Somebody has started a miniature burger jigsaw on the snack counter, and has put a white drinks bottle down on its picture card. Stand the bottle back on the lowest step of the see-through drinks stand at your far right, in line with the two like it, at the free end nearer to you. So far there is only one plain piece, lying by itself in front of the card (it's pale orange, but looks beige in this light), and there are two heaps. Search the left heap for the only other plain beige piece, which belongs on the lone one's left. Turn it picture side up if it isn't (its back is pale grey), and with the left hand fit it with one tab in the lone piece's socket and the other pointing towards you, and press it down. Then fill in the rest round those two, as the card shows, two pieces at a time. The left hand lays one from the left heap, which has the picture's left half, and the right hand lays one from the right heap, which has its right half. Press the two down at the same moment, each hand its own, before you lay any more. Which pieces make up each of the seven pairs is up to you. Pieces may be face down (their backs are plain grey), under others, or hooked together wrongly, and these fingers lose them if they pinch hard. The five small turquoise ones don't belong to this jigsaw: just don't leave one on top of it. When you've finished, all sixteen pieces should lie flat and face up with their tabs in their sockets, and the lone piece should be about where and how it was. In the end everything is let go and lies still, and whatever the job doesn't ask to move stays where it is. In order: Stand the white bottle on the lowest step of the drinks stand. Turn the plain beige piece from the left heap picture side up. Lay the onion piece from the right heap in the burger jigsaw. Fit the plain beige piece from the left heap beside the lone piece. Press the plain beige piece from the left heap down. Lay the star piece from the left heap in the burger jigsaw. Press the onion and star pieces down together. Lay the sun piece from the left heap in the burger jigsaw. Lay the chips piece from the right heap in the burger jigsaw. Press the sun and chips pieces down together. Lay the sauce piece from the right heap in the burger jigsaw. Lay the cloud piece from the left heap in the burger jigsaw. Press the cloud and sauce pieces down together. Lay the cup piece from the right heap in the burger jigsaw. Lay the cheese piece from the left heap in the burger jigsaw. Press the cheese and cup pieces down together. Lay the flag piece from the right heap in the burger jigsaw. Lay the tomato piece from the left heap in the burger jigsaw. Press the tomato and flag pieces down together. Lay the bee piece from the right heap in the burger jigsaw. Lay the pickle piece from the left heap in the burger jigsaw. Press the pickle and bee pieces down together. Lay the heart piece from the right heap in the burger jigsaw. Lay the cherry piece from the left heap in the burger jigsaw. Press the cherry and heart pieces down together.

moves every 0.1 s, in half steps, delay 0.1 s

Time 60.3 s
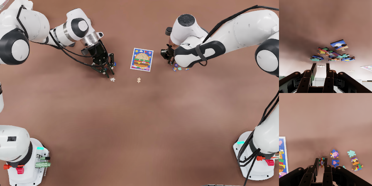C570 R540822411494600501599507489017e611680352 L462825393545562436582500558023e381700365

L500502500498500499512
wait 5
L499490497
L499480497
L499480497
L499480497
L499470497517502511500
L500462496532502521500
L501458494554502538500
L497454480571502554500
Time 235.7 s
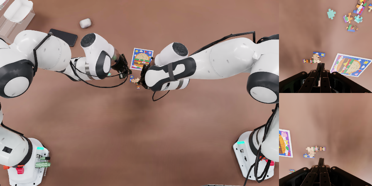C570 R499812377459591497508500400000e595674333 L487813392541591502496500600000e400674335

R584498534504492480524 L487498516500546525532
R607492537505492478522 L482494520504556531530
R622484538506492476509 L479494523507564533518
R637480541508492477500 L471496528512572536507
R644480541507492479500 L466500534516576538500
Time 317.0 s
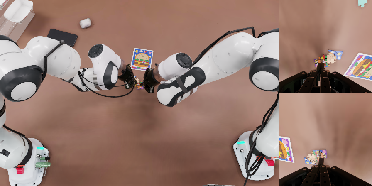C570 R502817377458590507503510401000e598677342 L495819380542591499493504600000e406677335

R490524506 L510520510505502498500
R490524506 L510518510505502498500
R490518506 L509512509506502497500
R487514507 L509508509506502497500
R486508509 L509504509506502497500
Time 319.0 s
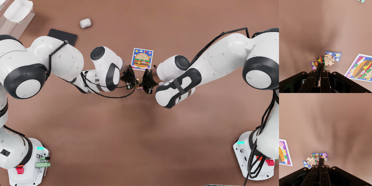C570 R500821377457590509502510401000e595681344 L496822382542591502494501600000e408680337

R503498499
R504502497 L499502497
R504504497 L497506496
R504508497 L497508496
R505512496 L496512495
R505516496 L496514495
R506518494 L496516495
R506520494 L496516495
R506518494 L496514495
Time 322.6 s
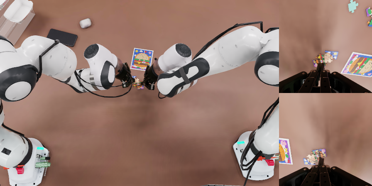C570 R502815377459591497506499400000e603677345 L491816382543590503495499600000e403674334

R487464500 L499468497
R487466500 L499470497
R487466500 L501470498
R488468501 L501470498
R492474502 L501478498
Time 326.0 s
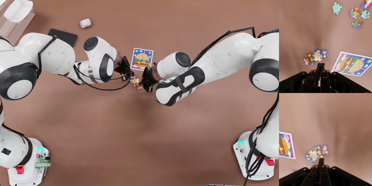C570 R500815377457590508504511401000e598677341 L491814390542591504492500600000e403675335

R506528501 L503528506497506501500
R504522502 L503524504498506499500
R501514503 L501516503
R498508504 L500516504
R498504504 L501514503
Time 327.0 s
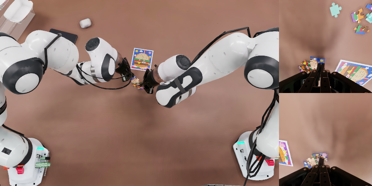C570 R501820377457590508502510401000e596680344 L490822392542591501492502600000e405680340

hold
hold
hold
hold
R501500498 L501504498
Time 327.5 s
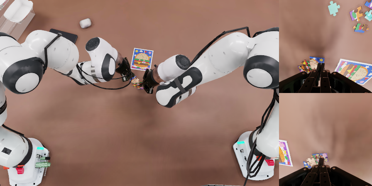C570 R501821378457590508503510401000e596681345 L491822392542591501494501600000e405680341

R501504498 L499508497
R502508496 L500510496
R502512496 L500512496
R502514496 L499512497
R502514496 L499510497
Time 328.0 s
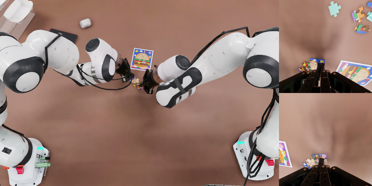C570 R501822377457590508502510400000e596681345 L491823391542591501495501600000e405681341

R502512496 L499510497
R501512498 L501510498
R502512496 L498510492
R505512496499500497500 L493510487
R506512494 L490512481497498501500
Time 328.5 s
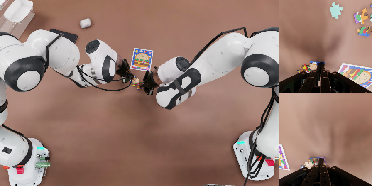C570 R501824377457590508502510400000e595683346 L490825391543590501495501600000e405682343

R506514492 L484514475
R509514491 L482514474
R509514491 L481514476
R509514491 L483514477
R509514491 L482514479
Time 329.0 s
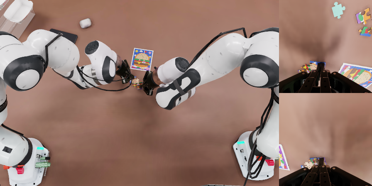C570 R501824377457590508502510401000e594683346 L491825390543590502494501600000e404682343

R509514491 L484514480
R509514491 L484514480
R508500493 L487502486
R506488497500500500500 L492488494499500502500
R504476497 L496476498
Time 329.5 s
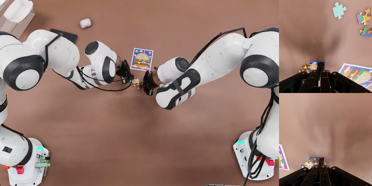C570 R501824377457590508502510401000e595683346 L490825390543590502494501600000e404682343

R502464501 L500464504
R502456501498500499500 L500458504
R502450501496498500500 L502452505
R503440499492496498500 L502442505
R504432500489496499500 L503436504
R507428504488494498500 L501432503501498503500
R507428504487494500500 L500432500
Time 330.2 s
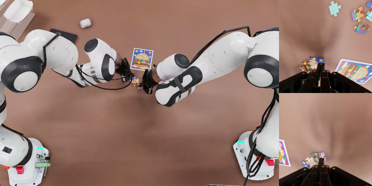C570 R500820377458590505503507400000e597680345 L491821392544590502494501600000e404680341

R508434502489494499500 L496436498
R508440502491494500500 L494442494
R507454499494494499500 L491452495
R506464497496494498500 L489462494499498506500
R507470495498494499500 L489470494499498506500
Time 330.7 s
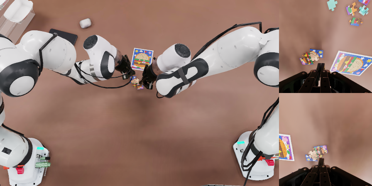C570 R500813378458591498504500400000e602677344 L492815392545589503494500600000e403677337

R506474494 L492474494
R506474497 L494474494
R506472497 L494472494
R505474498 L495474497
R507480499 L496480495
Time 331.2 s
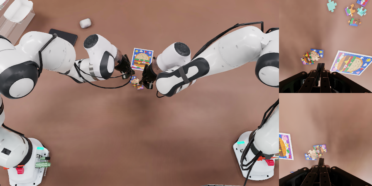C570 R500812377458591497506499400000e603676343 L491813392543590503495500600000e403675335

R505488498 L496488495
R506498497 L496498498
R505506496 L500506500
R505508496 L501508503
R504506497 L503506504
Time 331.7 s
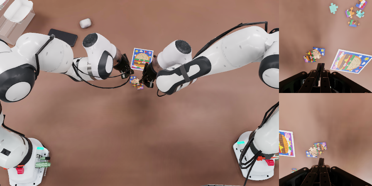C570 R501809377458591497507499400000e604674342 L490811391542591503493500600000e402673333

L504506505
L505506503
R498500504 L505506503
R497500505 L505506503
R497500505 L505506503
R498500504 L505506503
L506504506
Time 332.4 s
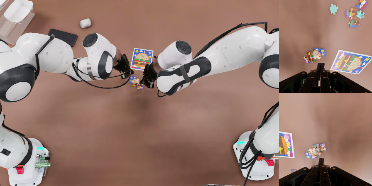C570 R501809377458591497507499400000e604674342 L490811391542591503493500600000e402673333

L506502506
L506500506
L504500505
L503500504
hold
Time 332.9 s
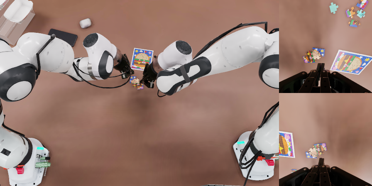C570 R501809377458591497507500400000e604674342 L491811391542591502493501600000e402674333

hold
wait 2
R497506514508504502500 L501510498
R494508528517508502500 L502520496498502499500
R494524528518508500500 L502538496
R492536519514506499500 L503546499
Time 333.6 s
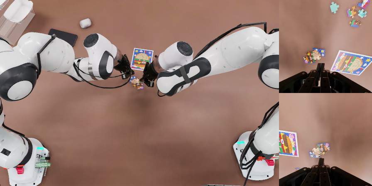C570 R501809380457590502505505400000e603675341 L491813391542591502493501600000e403675334

R489536508509506500500 L504542502
R488538505 L504538505
R491536504 L504528505
R491534504 L504522505
R491532504 L503516504
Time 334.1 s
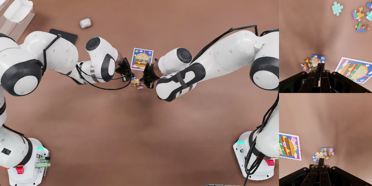C570 R502815382457590508503511401000e599677342 L491820391541591501493502600000e405679339

R487522502 L501510503
R485520503 L501504503
R483520502
R482524504
R482522504
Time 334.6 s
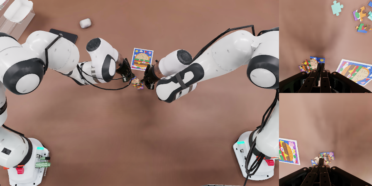C570 R502818382458590509501510401000e598679344 L491822391542591501493502600000e405680340

R482518504
R479514505
R479510505
R479508505
R481508506
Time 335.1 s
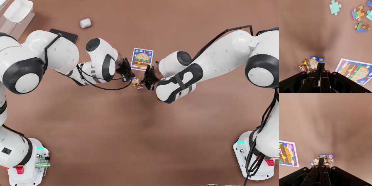C570 R502820382458590509501510400000e597680345 L491822391542591501494501600000e405680340

R484508505
R487506502
R493504501
hold
hold
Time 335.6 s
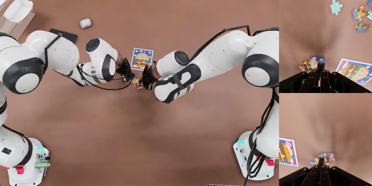C570 R500821382457590508502510401000e596682346 L491822391543590501494501600000e405680340

R503496499
R503496499
R503496499
R503496499
R503496499
R503496499
R503496499
R503496499
R504500497 L499504497
R504504497 L499508497
R504506497 L499510497
R505510496 L497512496
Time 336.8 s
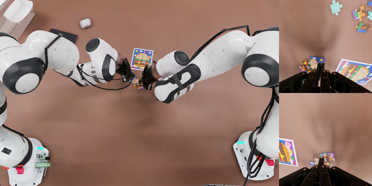C570 R500821382457590508501510401000e596682346 L491822391543590502494501600000e405680340

R505514496 L497514496
R506516494 L499512497
R506520494 L499512497
R506524492 L499512497
R508526489 L495512493
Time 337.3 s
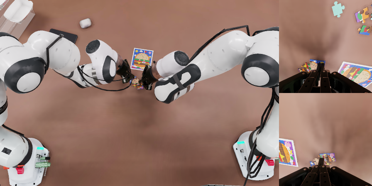C570 R500821382457590508501510401000e595682346 L491824390542591502494501600000e405681341

R508526486499498497500 L490512488
R509526482 L485512485497500501500
R509524482497498496500 L479514480
R508520486 L481514481
R507516490 L481514481
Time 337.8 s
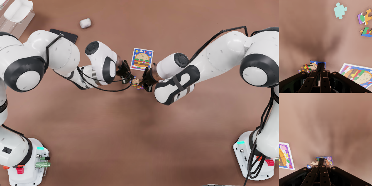C570 R500824381458590508502509400000e595683347 L490825390543590502493501600000e405682342

R506514492 L482514483
R506514492 L483514484
R506514492 L483514484
R508514493 L483514484
R505500498500500500500 L490502490
R504488502502500501500 L496488495499502502500
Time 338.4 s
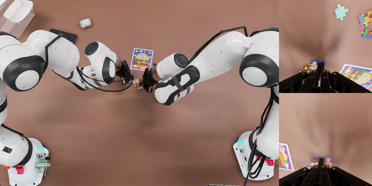C570 R501824380458590508502509400000e595683346 L490825390543590502493501600000e404682343

R502476505 L500476500
R500464509 L506464506
R500456509499500502500 L506458506
R500452509497498501500 L505452507
R502446505491496500500 L508444506
R501442503489494499500 L506438506502500501500
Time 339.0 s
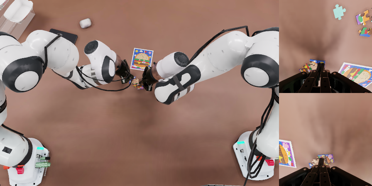C570 R500821381458590508502509400000e596682346 L490823390543590502494501600000e404681341

R500440504487494500500 L504436505
R499438506488492501500 L502434501
R497442505488492501500 L499438497
R497448505490492502500 L497442496
R496460503495492502500 L497454496
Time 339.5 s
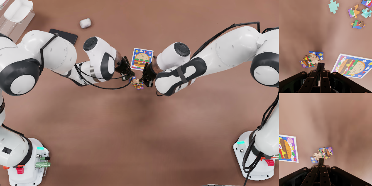C570 R501814382459591500504502400000e601678345 L491817391544590503494500600000e403677338

R496470503497494501500 L496464495
R496478500499494502500 L496472495
R496480500499494502500 L497474496
R496480500 L497474496
R496480500 L499474497
